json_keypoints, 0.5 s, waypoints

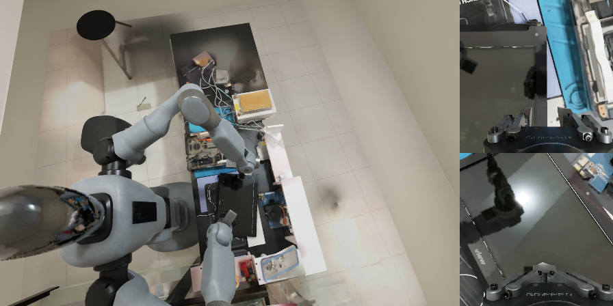R 387 -60 53, 22 22 -95, 71 -70 0, 0. L 470 156 52, -5 1 -100, 23 97 0, 36. Camera 383 -48 1165, 4 29 -96, 99 -16 0
{"right": {"points": [360.6, -86.7, 167.4, 380.3, -53.1, 53.5, 394.5, -67.2, 53.5]}, "left": {"points": [476.7, 154.7, 171.8, 476.5, 182.7, 51.8, 463.8, 128.7, 52.1]}}

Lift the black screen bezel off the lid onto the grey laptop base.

{"right": {"points": [362.4, -84.5, 132.7, 382.2, -51.0, 18.8, 396.4, -65.0, 18.9]}, "left": {"points": [480.3, 153.0, 138.1, 480.1, 181.2, 18.2, 467.1, 126.9, 18.4]}}
